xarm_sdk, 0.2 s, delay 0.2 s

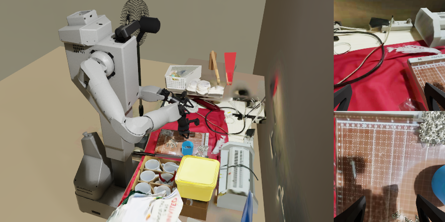R 492 32 114, 26 18 -95, 27 -96 -11, 62. L 449 240 163, 93 -2 -36, 0 -100 4, 89. Camera 917 -1435 1336, -30 77 -56, 93 36 0
right.set_servo_cartesian([492.1, 32.3, 113.9, -173.5, -17.4, 13.9])
right.set_gripper_position(585)
left.set_servo_cartesian([448.6, 240.3, 162.9, 174.3, -69.0, 5.2])
left.set_gripper_position(841)

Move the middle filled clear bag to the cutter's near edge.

right.set_servo_cartesian([533.2, 32.5, 116.3, -175.7, -17.0, 16.9])
right.set_gripper_position(587)
left.set_gripper_position(839)
